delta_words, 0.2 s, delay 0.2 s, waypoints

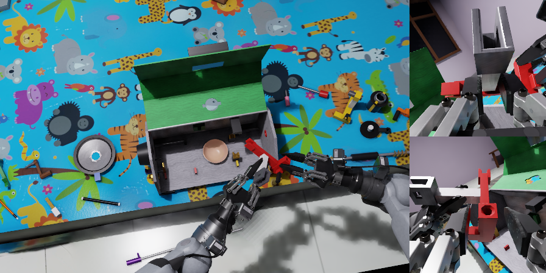R 204 1096 351, -96 -2 27, 23 43 87, 40. L 146 1076 337, 59 -22 78, 77 47 -44, 16. Camera 1605, 0 93 36, 100 0 0

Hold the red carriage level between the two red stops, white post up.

R right 33 down 2 near 8 tipaway 0 open 1 L away 1 tipaway 0 close 16
